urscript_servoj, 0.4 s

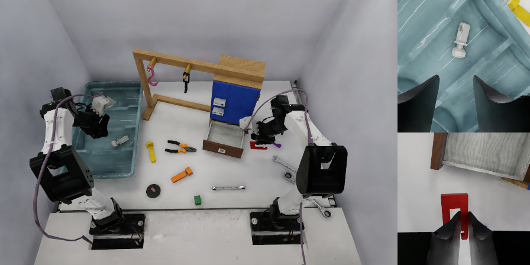R joints -1 91 68 -59 -29 -87, 302 -258 112, 11 48 -87, 99 -6 10, 10. L joints 22 93 80 -58 30 59, 339 384 161, 44 -36 -82, -66 -75 -2, 48. Camera -167 10 942, 53 -2 -85, -2 -100 1
servoj([-0.0096, 1.5943, 1.1816, -1.0377, -0.5033, -1.5176]) # right
rq_move(228) # right
servoj([0.3836, 1.6244, 1.3889, -1.0183, 0.5172, 1.0362]) # left
rq_move(122) # left

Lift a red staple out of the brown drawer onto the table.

servoj([-0.0235, 1.7293, 1.0765, -0.8694, -0.5188, -1.6251]) # right
rq_move(255) # right
rq_move(120) # left
